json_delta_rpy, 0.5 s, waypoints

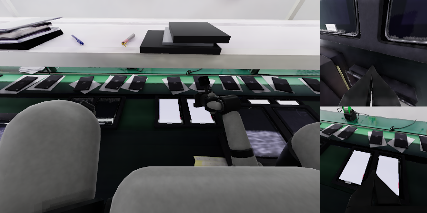R 560 -139 192, 79 19 -58, 24 -97 0, 0. L 425 526 18, -4 43 -90, 1 -90 -43, 0. Base. Camera 65 61 638, 69 0 -72, 0 -100 1

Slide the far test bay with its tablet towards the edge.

{"right": {"rotation": {"roll": 0.0, "pitch": 0.1, "yaw": 0.0}}, "left": {"position": {"x": 2.0, "y": -0.6, "z": 0.6}, "rotation": {"roll": 0.3, "pitch": -0.3, "yaw": -0.1}}}
